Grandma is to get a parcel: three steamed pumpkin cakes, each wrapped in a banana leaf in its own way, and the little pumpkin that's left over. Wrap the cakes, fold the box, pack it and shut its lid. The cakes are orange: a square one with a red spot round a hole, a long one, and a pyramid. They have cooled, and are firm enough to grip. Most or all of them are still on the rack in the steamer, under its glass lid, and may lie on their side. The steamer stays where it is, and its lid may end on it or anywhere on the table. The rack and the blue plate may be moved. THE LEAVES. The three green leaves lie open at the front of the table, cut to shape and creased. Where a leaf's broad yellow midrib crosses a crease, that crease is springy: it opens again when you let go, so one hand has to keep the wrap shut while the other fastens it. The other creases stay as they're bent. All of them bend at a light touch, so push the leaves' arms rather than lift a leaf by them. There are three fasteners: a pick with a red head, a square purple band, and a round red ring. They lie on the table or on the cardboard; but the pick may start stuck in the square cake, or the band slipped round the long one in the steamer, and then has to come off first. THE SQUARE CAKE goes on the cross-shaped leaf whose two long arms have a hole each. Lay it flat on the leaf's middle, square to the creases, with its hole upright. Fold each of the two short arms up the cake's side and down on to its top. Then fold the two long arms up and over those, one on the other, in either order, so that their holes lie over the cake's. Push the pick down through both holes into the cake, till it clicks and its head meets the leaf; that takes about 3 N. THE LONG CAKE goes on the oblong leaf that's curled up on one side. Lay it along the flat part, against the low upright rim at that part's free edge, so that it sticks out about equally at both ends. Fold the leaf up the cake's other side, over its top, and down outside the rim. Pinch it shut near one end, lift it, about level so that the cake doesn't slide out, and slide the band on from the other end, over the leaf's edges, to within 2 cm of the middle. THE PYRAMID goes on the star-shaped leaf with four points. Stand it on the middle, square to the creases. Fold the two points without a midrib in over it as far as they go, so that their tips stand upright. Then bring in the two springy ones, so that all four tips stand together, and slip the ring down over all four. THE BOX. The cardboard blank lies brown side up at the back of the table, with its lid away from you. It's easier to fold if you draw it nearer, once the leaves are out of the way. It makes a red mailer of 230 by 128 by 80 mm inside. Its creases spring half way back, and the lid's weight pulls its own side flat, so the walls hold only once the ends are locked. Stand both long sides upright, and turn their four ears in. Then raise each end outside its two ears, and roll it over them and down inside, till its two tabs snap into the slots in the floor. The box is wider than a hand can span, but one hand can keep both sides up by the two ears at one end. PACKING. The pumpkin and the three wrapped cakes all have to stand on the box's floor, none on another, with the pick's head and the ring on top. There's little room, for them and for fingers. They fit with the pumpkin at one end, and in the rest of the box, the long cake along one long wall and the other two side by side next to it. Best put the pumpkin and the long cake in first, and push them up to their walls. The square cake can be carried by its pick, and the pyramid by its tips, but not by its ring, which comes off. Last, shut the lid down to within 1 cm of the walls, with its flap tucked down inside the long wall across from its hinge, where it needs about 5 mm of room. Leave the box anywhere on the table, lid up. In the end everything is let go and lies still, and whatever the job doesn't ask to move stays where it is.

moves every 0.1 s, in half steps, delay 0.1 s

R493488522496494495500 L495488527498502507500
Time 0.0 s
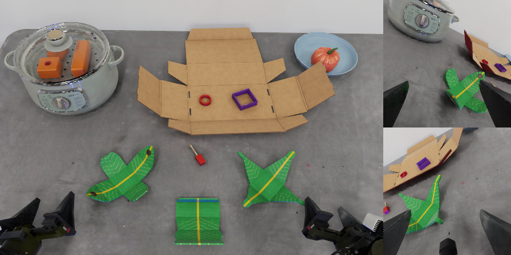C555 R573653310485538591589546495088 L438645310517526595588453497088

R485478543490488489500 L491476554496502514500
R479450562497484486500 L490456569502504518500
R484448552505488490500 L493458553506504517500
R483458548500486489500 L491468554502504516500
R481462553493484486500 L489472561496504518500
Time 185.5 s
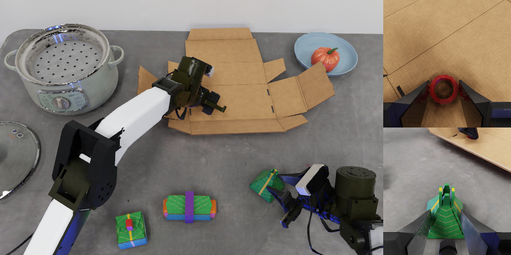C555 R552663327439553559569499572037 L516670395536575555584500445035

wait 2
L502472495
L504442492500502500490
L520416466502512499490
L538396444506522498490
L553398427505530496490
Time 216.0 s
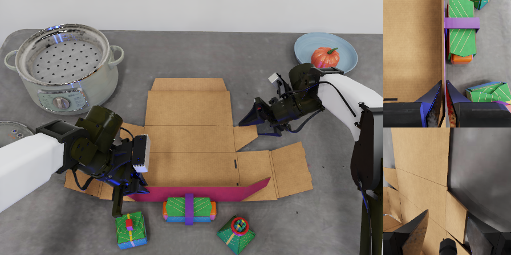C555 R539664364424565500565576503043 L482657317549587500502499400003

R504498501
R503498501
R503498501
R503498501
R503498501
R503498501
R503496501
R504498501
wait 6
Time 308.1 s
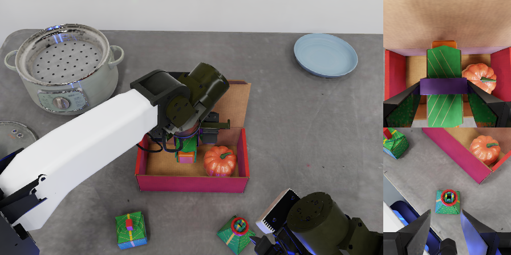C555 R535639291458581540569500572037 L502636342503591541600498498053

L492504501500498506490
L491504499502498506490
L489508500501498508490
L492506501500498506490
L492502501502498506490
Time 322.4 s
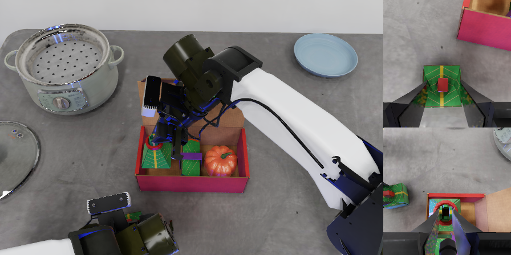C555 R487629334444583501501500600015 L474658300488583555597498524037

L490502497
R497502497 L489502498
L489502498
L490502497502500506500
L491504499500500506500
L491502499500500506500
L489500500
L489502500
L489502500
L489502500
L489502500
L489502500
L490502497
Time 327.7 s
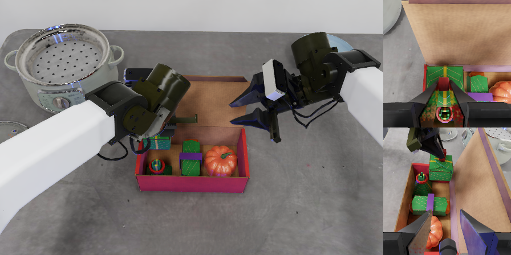C555 R526625347419558507501489599035 L486633347497583555600502502012

R559490535502498512500 L508494506502502495490
R541494520501498508500 L508494506
R530492513501498508505 L509494507502502495490
R528492514501498508505 L509494507502500495490
R531492515500498506500 L508494506502500495490
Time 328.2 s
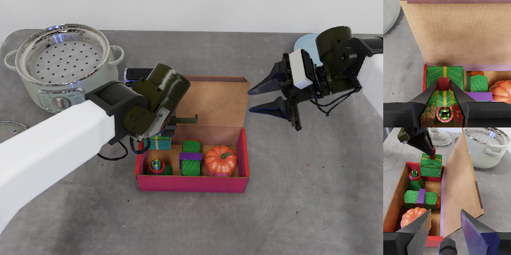C555 R536623354415552508501487599038 L486634347498583555600502502012

R525494510500498506500 L508494506502500495490
R519496506 L508496506
R517496505 L508496506
R515496505499500503500 L508496506
R514496504498500505500 L508494506
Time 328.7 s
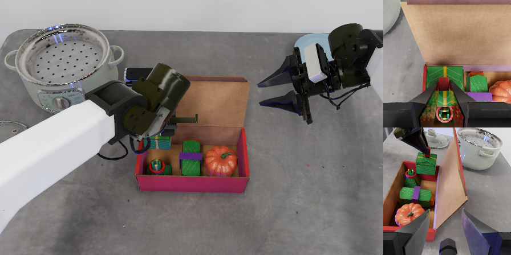C555 R541622358413548508501485599040 L486633347498583555600502502012

R514498504 L508496506
R514498504498500505500 L508496506
R509498501 L508496506
R504498499 L508496506
R501498497 L508496506
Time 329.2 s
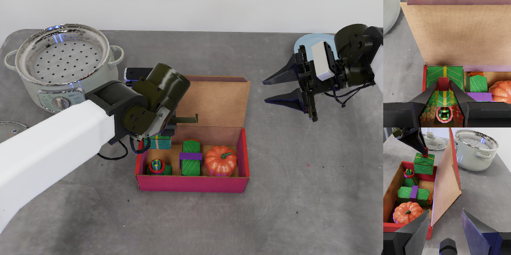C555 R543622359412546508501484599040 L486633347498583555600502502012

R501498497 L508496506
R501498496 L505496502
R502500495 L503498501
R501500497
R501500497
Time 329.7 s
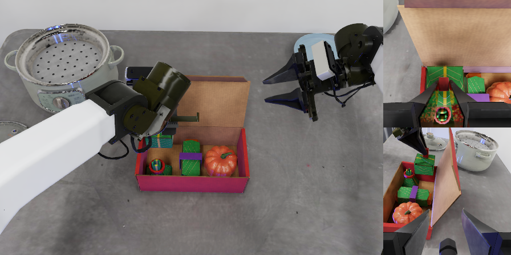C555 R543622359412546508501484599040 L487633348499583556600500501012

R502500495
R502498495
R501498497
R501498497
R501498497
R501500496
R502500495
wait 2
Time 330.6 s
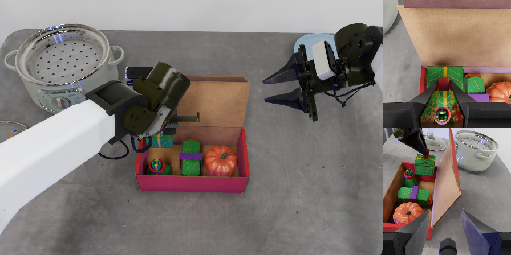C555 R543622359411546508501484599040 L487633348499583556600500501012

R501500497 L501514508
L502528516
L499540515
L499546509
L500550506
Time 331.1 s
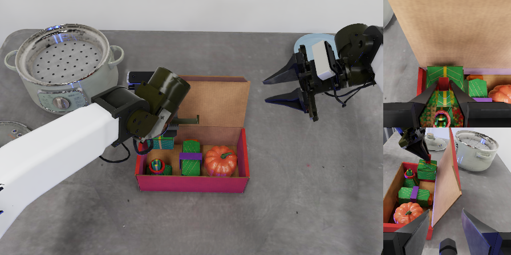C555 R544622359411546508501485599040 L487639349499583556600500502012

L500554506
L500556506
L501556508
L501550508
L500544506
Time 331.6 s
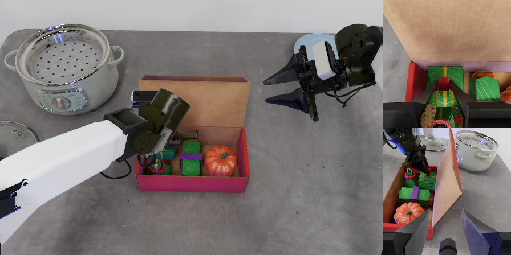C555 R544622359411546508501485599040 L487652350499583555600500502012

L499534504
L499528504
L499516504
L499510503
L498504501
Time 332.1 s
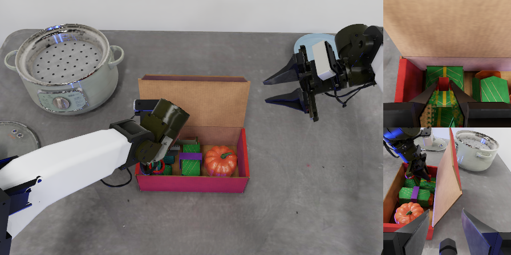C555 R544622359411546508501485599040 L487657350500583556600499502012

L498502501
L498502501499500503522
L498502501499500503522
L496504499499500503516
L495508498
L495508498
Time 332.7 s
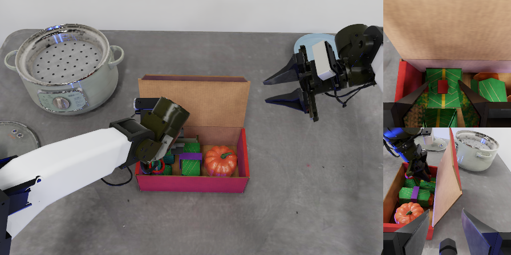C555 R544622359411546508501485599040 L488656351500582557600498502032

L495508498
L495508498
L495486498
L495462498
L493450492
L493450486
R480512509 L493460462496500506500
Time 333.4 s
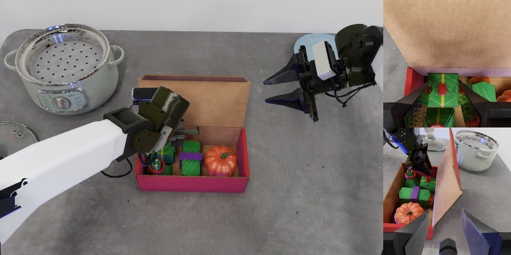C555 R544622359411546508501485599040 L488648351501582558600498502032

R460524518 L494464441496500506500
R455524522 L494470441495500504500
R462522518 L498478439497500503500
R470522512 L502484432499502504500
R474520509 L506484432499504504500
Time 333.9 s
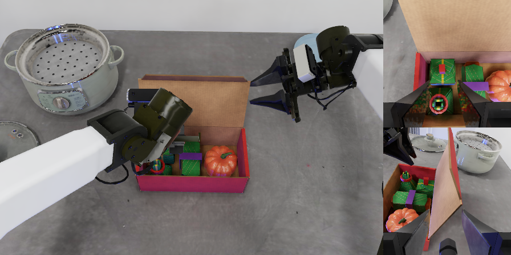C555 R535627361411545507501486599040 L489637337502581558600499499032

R484510508 L514488436505512502488
R496504506 L521492433510518503488
R499502504 L526494440511518502493
L527490444513518500489
L527492444513518500490
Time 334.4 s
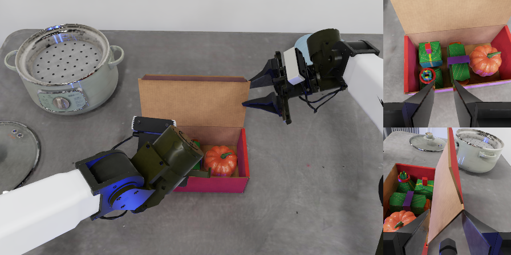C555 R533628362411545507501486599040 L494634323509577563599499487019

L526492448513518500494
L515496469509510501500
L510498475508508504490
L510498473508508504491
L512498473507510502500
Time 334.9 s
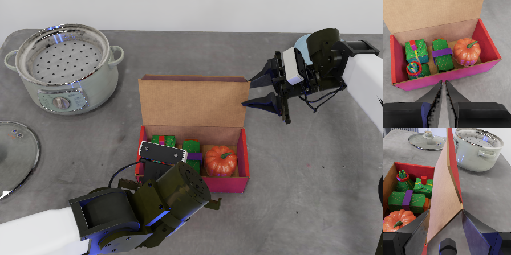C555 R533629362411546508501486599040 L500632313518571568597499475001

L508498480505508502500
L505500483503506503500
L504502486503504503500
L504502486503504503500
L504502486503504503500
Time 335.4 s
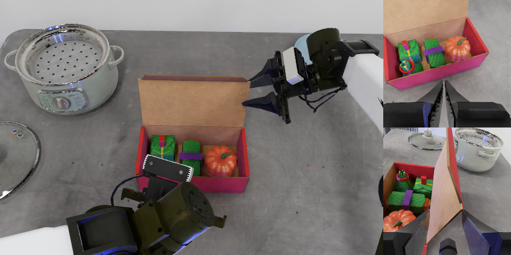C555 R533628362411546508501486599040 L503631309523569569595499470000

L504502486503504503500
L501502491
L499502496
L496504499
L496504499
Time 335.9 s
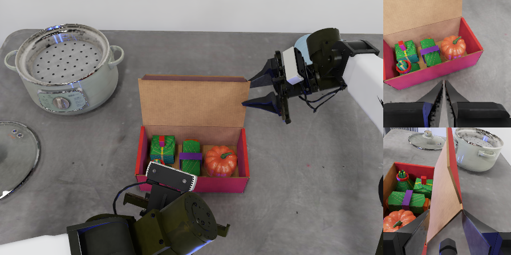C555 R533628362412546508501486599040 L504630307524567570595500467000

L496504499
L496504499
L496504499
L496504499
L496504499
L497504499
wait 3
R500500481500500500478
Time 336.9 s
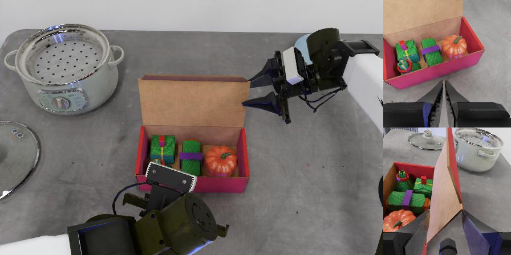C555 R533628362412546508501486599040 L503631306523568570595501468000

R500498464500500500478
R499498456504500499469
R499500456506500500480
R500504464519500500493
R499506473534500501500
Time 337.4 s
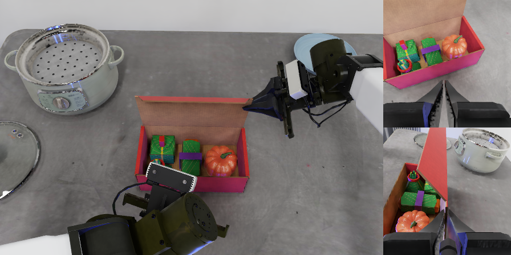C555 R533628353412546509501482598002 L503631306523568570595501468000

R499508473540500501500
R499508473542500500500
R498512475540500501498
R498512477540500501498
R498516477542500500498
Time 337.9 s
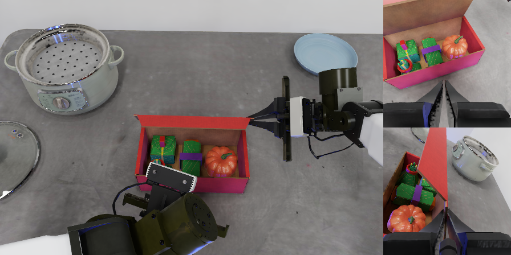C555 R533631346412541524501452588002 L503631306523568570595501468000

R498518477542500500498
R499518479542500500498
R498520482542500498498
R499512490527500499498
R499512492525500500498
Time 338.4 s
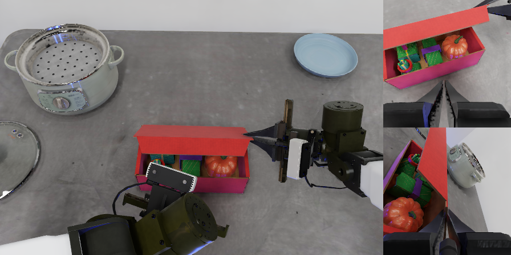C555 R533635340412532536501427568002 L503631306523568570595501468000

R499514492527500499498
R499514492527500499498
R499508496516500498498
R499508498516500498498
R499510496519500500498
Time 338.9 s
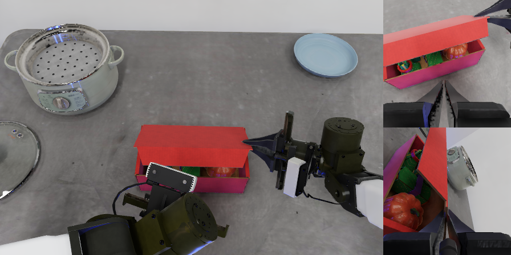C555 R533638338412526540501417556002 L503631306523568570595501468000

R499512496521500499498
R501512496521500499498
R499508496516500498498
R499504498510500499498
hold
